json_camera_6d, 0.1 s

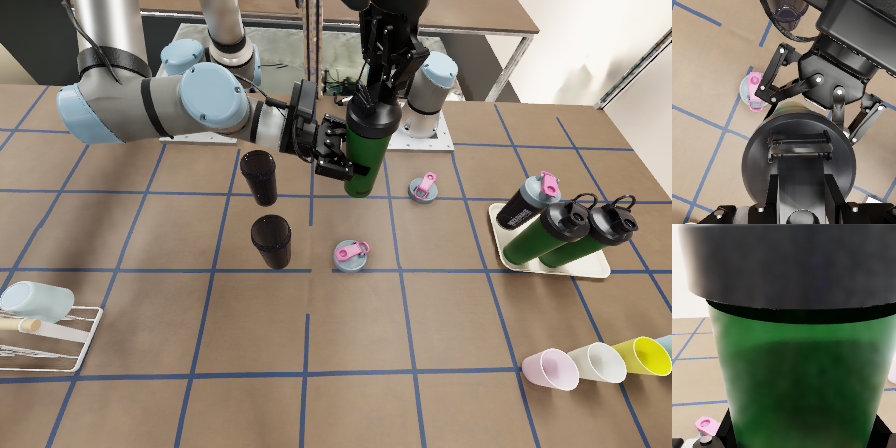R 64 -136 566, 95 21 24, -7 86 -50, 76. L 68 -212 439, -6 50 86, -45 -79 43, 31. Camera 709, 6 -50 -86
{"right": {"position": [0.064, -0.136, 0.566], "rotation": [0.318, -0.460, -0.829, -0.066, 0.862, -0.503], "gripper": 0.076}, "left": {"position": [0.068, -0.212, 0.439], "rotation": [-0.891, 0.363, -0.273, -0.450, -0.785, 0.425], "gripper": 0.031}}

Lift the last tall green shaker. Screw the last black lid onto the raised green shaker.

{"right": {"position": [0.064, -0.136, 0.566], "rotation": [0.319, -0.460, -0.829, -0.064, 0.862, -0.503], "gripper": 0.035}, "left": {"position": [0.066, -0.211, 0.440], "rotation": [-0.891, 0.362, -0.273, -0.450, -0.786, 0.425], "gripper": 0.000}}
